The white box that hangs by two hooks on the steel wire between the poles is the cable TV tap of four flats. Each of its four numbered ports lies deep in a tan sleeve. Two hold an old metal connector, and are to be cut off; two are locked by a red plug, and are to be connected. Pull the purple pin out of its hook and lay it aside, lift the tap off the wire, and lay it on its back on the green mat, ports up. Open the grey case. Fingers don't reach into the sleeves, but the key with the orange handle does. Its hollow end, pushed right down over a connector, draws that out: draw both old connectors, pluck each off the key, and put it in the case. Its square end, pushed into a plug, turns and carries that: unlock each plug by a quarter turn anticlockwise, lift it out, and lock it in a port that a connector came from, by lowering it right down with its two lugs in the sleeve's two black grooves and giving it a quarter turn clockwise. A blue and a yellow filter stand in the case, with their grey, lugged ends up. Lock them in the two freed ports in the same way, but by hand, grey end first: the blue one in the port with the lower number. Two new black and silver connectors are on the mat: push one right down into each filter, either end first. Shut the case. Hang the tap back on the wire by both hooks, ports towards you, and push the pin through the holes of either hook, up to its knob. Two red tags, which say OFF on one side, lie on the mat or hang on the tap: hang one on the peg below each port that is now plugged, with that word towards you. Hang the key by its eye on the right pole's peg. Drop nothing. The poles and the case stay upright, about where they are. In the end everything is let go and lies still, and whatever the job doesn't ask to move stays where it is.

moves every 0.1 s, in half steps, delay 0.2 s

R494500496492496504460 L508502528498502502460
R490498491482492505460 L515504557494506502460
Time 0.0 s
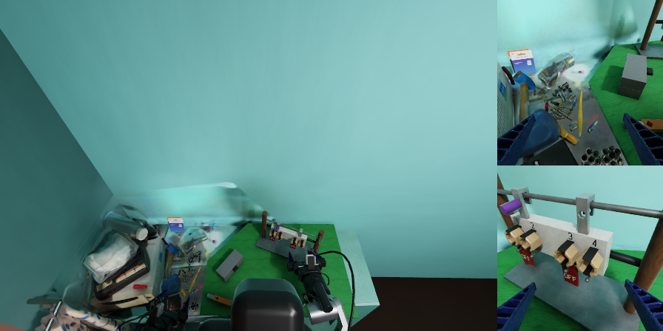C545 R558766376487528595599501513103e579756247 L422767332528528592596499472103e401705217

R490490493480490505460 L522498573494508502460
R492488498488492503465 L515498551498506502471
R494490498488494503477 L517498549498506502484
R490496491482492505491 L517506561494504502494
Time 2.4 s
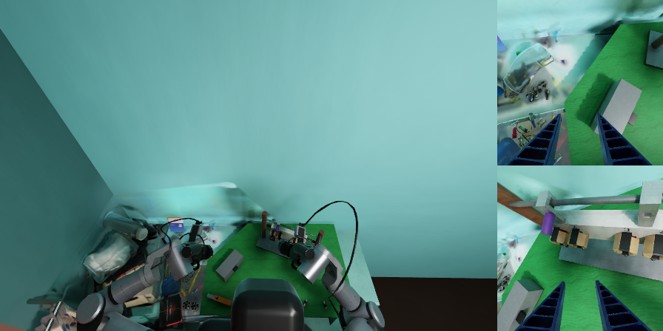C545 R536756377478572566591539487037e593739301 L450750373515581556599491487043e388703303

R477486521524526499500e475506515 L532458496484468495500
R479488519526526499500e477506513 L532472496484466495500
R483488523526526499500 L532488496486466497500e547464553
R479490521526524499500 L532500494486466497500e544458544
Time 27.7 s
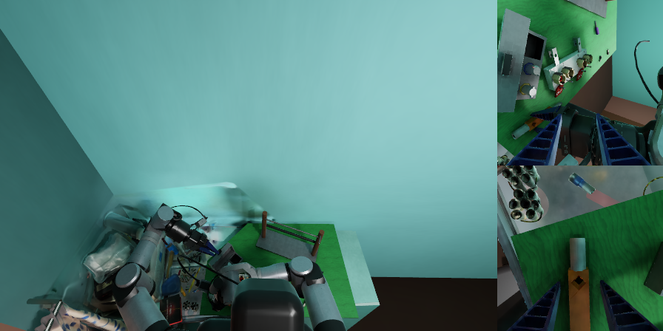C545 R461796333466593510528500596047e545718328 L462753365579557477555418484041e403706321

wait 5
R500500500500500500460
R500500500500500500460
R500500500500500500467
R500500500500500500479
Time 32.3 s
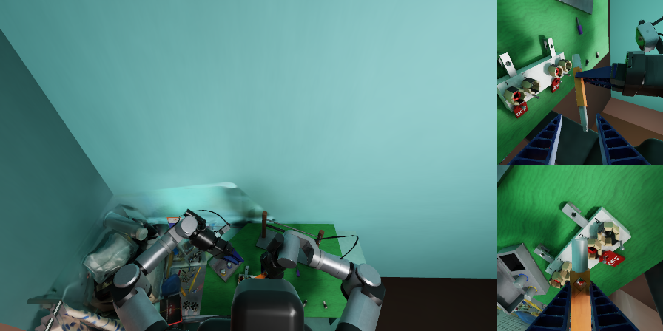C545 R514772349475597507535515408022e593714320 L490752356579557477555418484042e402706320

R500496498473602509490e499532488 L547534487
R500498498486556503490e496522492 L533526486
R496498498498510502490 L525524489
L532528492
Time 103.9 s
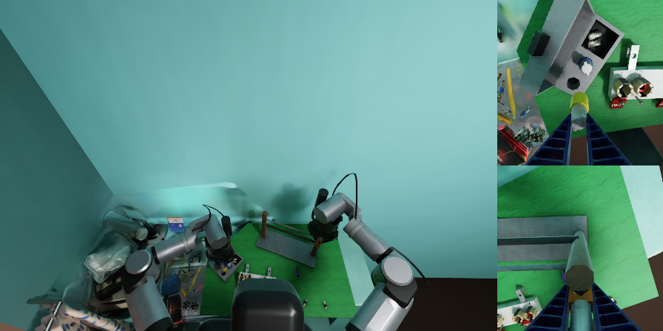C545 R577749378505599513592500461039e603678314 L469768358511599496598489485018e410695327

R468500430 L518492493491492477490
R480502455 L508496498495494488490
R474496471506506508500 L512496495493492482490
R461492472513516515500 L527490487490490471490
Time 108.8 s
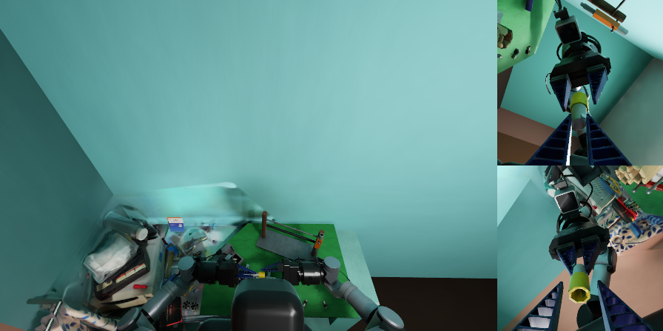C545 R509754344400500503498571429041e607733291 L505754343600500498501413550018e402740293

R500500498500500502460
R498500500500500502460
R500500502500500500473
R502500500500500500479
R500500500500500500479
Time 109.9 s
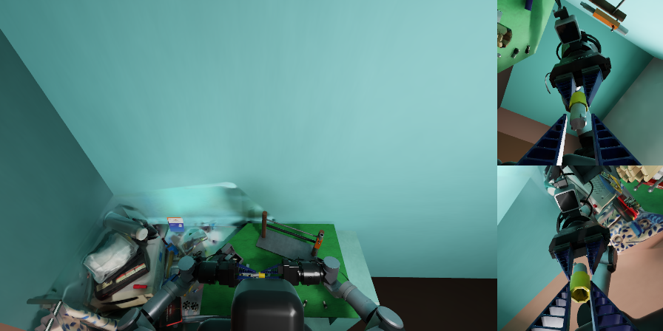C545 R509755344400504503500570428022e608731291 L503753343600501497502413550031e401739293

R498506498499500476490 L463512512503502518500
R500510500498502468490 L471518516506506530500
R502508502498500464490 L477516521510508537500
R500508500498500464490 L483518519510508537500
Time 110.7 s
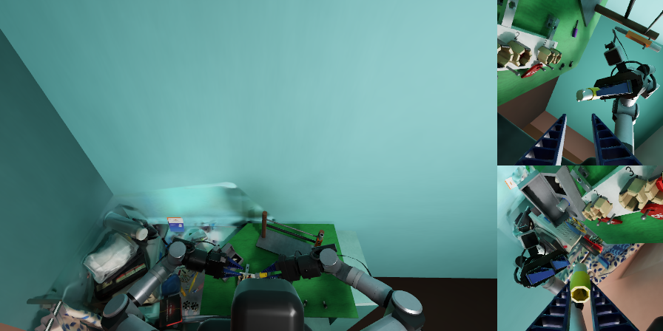C545 R511760346414551505530559425022e615707298 L489760350591540492540418541031e394722303

R500508502498500464490 L481518519510508539500
R502508502500500464490e480460535 L481516519510508537500e514472533
R502508500500500464490e474468537 L483518519510510537500e520476535
R498508498498500466490 L485514521510510537500
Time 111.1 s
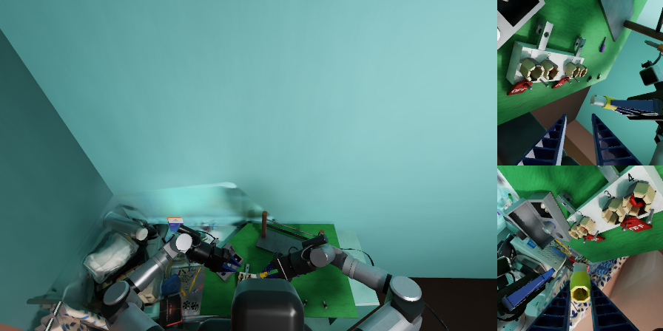C545 R513763347431572506543547423022e612696306 L485764354575565490564431533031e396713311

R500508500498498464490 L481516521510508537500
R502510502498500464490 L481516521510508537500
R502510504498500464490 L481518521508510536500
R504510504496500464490 L483516521508510536500
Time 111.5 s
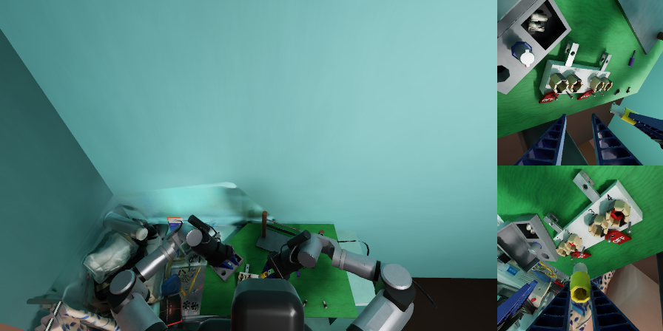C545 R513765347450586504551534421022e606691313 L482767358558581491580446525031e400708317

R504510506498502464490 L481516523510508539500
R506510508498502464490 L481516523510508539500
R504514506498500464490 L481516521510508537500
R504516508498502464490 L481516521510508537500
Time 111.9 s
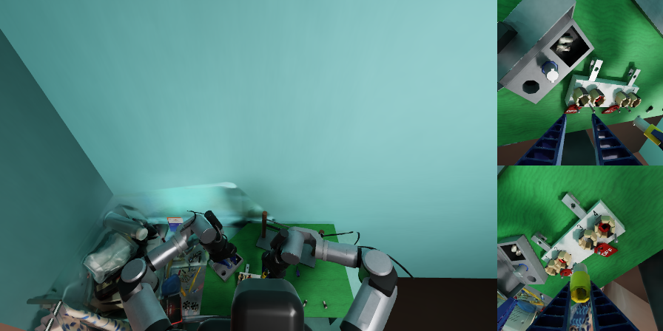C545 R515768348478598502557514419022e592686324 L477771362530595494595472516031e409704325

R504536504498502472490 L483520519508506534500
R504550506499500480490 L485524517506506528500
R506536500499500488490 L489516511503504516500
R502512498e496516504 L492522508501502510500
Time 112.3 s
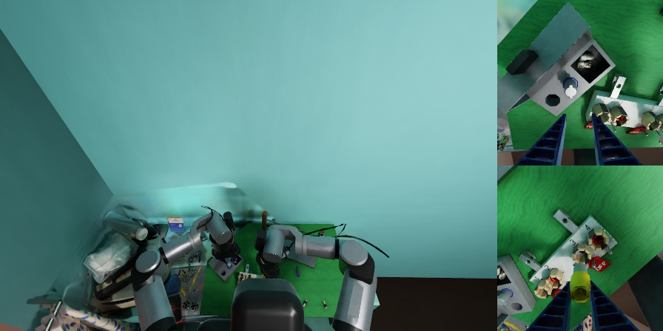C545 R515773349497600501558503419022e580686330 L475775366508600498599492510031e417702330

Re504512500 L492532508504500508500
R496500500 L496532502502500506500
L496526500
L496524502
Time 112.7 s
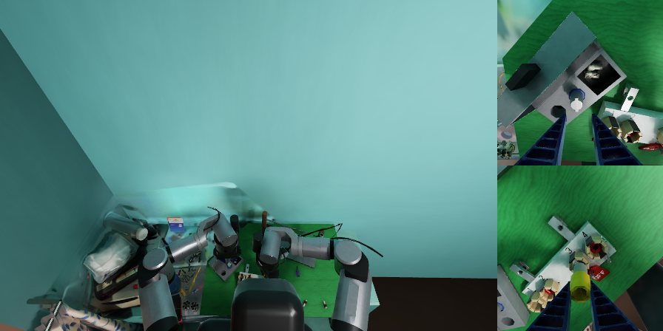C545 R516777349500600500558500419022e578688331 L473780367501600500600499509031e421703332

L496522502
L498518500
L498514500
L496512500
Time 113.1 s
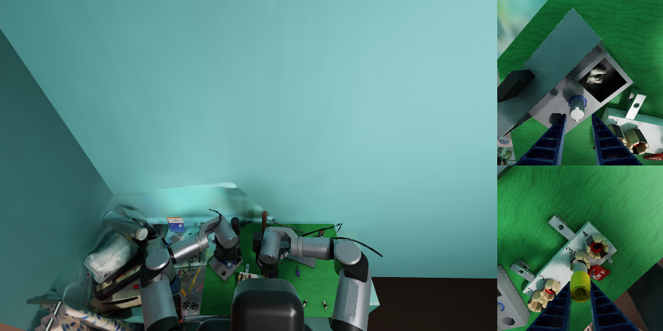C545 R515777349500600500558500419022e577689331 L473785367500600500600500509031e422705332

L496512500
L496512500
L498512502
L498508502
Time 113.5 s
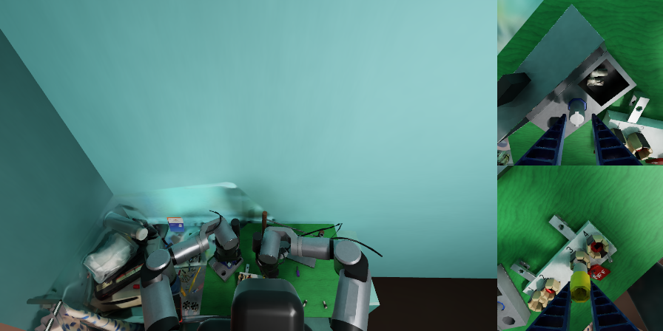C545 R515776349500600500558500419022e577689331 L473787367500600500600500509031e422706332

L498504500
L496504500
L496504500
hold
hold
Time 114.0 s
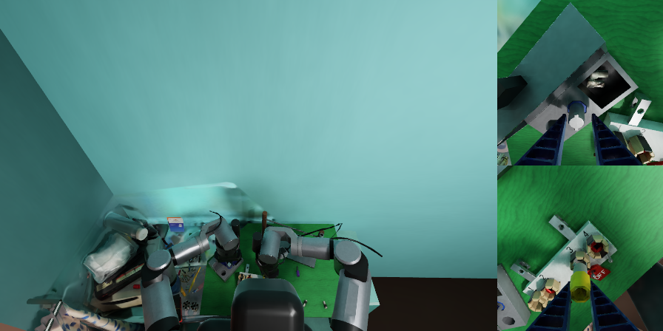C545 R515777349500600500558500419022e577689331 L473787367500600500600500509031e423706332

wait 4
L500500500500500500469
L500500500500500500469
L500500500500500500482
L500500500500500500484
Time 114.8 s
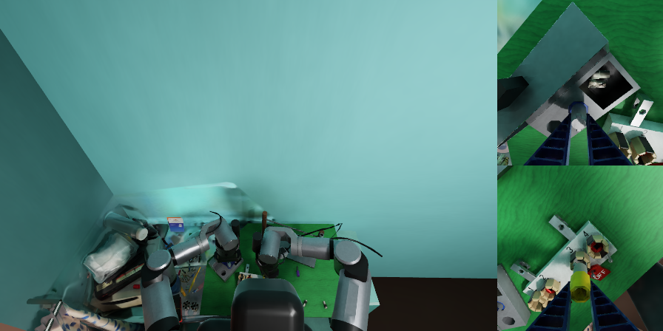C545 R515777349500600500558500419022e577689331 L473788367500600500600500509017e422706332

L500500500500500500484
L500500500500500500484
R500506498 L500490504
R498510498502500498490 L500480506
R498512498 L502466506
R498512496 L504458504
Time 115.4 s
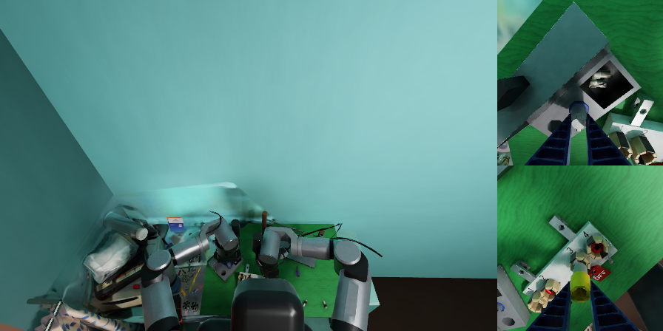C545 R516777349501600501558500419022e577689331 L473786367500600500600500509017e422706332

R500510498 L504450502
R498510498 L502446502
R500508498 L504464502
R500508500 L504470502
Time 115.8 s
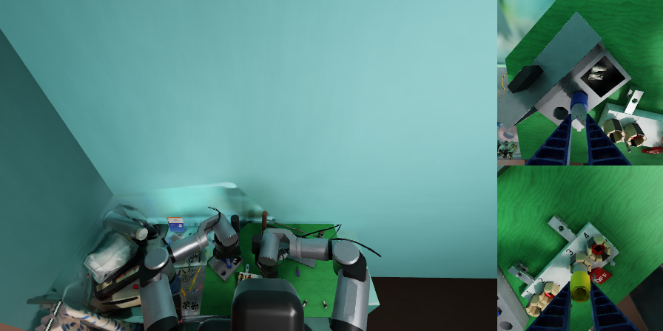C545 R515779349501600501558500419022e577690331 L472779368500600500600500509017e422702332

R500510500 L502466500
R502512500 L504464502
R502508500 L504472502
R502506500 L504478500
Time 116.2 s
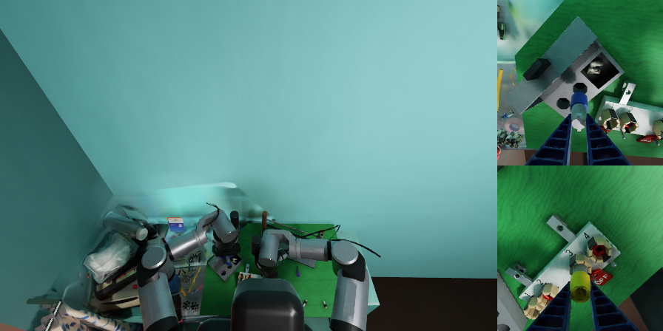C545 R515781349501600501559500419022e576691331 L472773368500600500600500509017e422699332

R500510500 L502486500e500476502
R500514500 L502492500e500478500
R502514500 L498496502
R502508500
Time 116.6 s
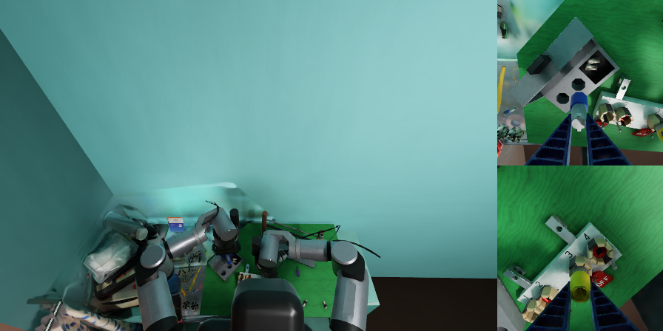C545 R515782349501600501559500419022e576691331 L473769368500600500600500509018e421696332

R500508500
R500510500
R502508500
R500504500
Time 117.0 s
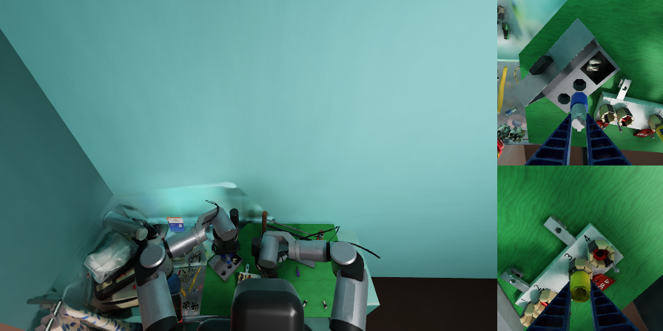C545 R515784349501600501559500419022e576692331 L473769368500600500600500509018e421695332

Le502490500
R500502500500548500490 Le502488500
R502502500500594500490
R502502498500604500490
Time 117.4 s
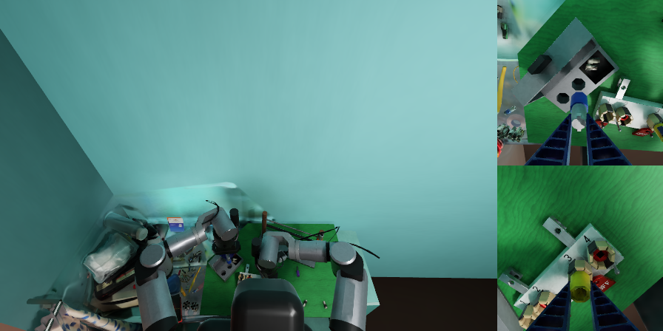C545 R515784349502600501545500411022e576693331 L473769368500600500600500509018e421694332

R500502496500606500490e516520495
R500502496500606500490e514526495
R500502496500606502490
R500502496500604502490
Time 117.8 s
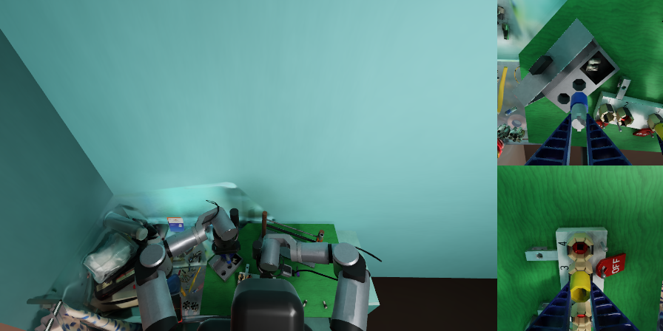C545 R515784349502600500475500403022e578694331 L473769368500600500600500509018e421694332

R500502496500604500490
R500502498500558500490
R500502498500512500490e502518498
Re504516498
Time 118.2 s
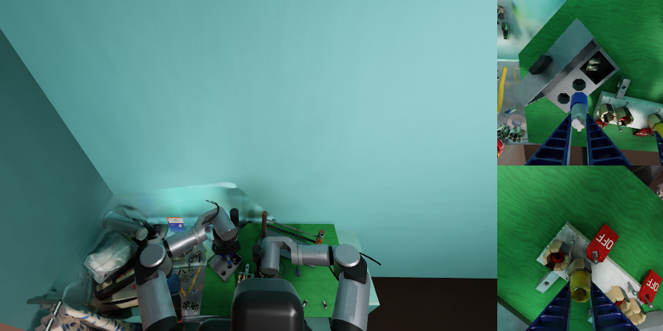C545 R515784349501600499415500448022e579697330 L473769368500600500600500509018e421694332

hold
hold
hold
hold
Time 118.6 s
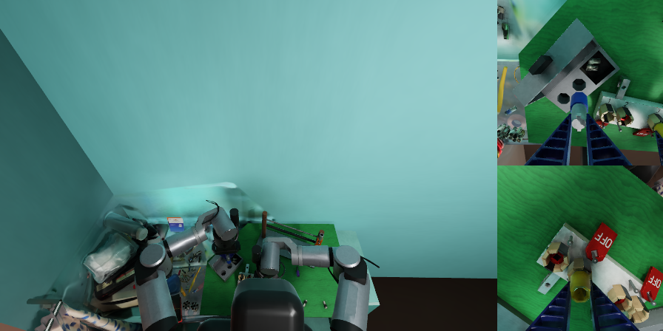C545 R515784349500600499415500448022e579698330 L473769368500600500600500509018e419694332

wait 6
R502500498500498500515 L512496493501502484490
R502500498500498500515 L525492483502502468490
R500470498500498502513 L523490479500502466490
R498438500500496504500 L523492479500502468490
R498434504502494504500 L519494485501502474490
R498454502503486514500e539492484 L519494483502502472490
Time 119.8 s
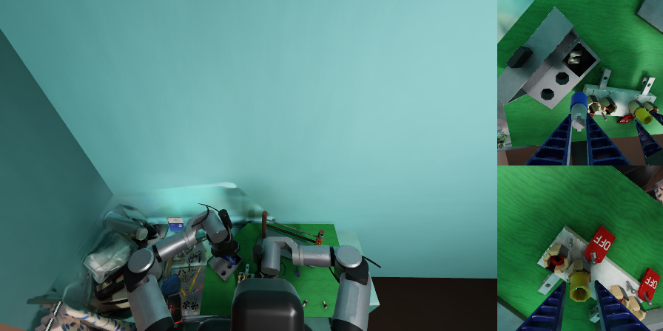C545 R515781348500600498415499447035e581697329 L477767365520598501598480508018e412695328

R500464500505476524500e560504473 L527490479500502466490
R500470498504474528500 L525490477500502462490
R498470496506474528500 L527488477500502462490
R500474496507474526500 L525490477500502462490
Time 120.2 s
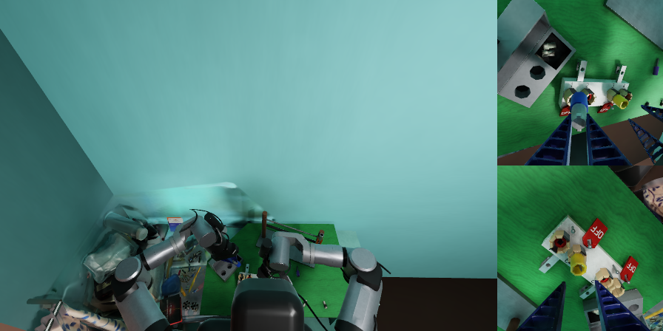C545 R515771348485599500426489434035e591694325 L483765361546589501589454505018e402699321

R502474496509474527500 L527488477500502462490
R502476496509474527500 L523490479500500462490
R500476496511474527500 L525490479502500462490e476548459
R500478498513476527500 L523492479500500462490e482554461
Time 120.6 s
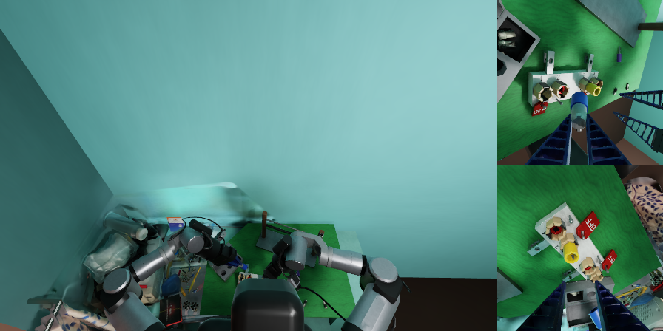C545 R515767347469595501441481421035e601695318 L489762357566575501575434504018e396704314

R502478498513476527500 L527488477500502462490
R502480498515476525500 L523490481500500462490
R504480500517476525500 L525488481500500462490
R504480500517476525500 L523490481498500462490
